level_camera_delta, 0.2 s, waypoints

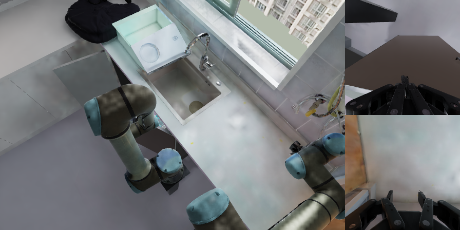R 570 985 245, 14 99 10, -61 0 80, 60. L -183 1282 529, 39 89 25, -84 24 49, 1. Camera 1928, 0 91 42, 100 0 0

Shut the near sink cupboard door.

R500500500500500500499 L507502515504503501499
